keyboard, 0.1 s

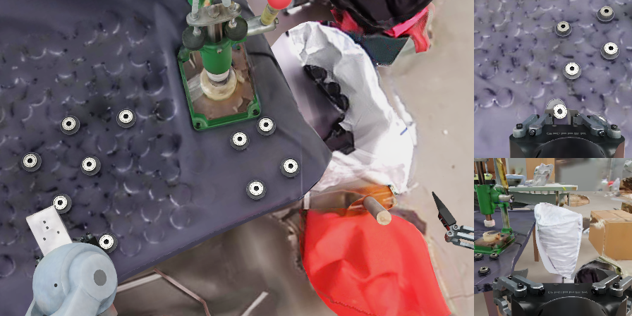R 335 1105 238, -43 29 85, 89 0 45, 103. L -266 1190 142, -25 94 25, 88 11 46, 21. Camera 1215, 0 97 23, 100 0 0

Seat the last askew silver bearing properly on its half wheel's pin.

L> a2 f1 l2 x4
